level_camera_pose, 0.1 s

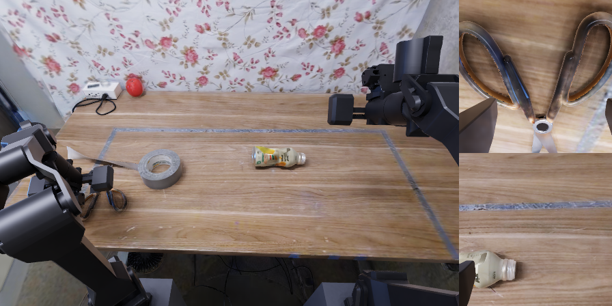R 295 364 467, 1 65 76, 100 2 -3, 86. L -389 568 390, -2 97 23, -98 2 -17, 58. Camera 656, -1 73 69, 100 1 0
R574591367501565576600502497086 L403642347498597523402502483058

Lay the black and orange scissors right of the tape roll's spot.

L403642348498597523401502483061
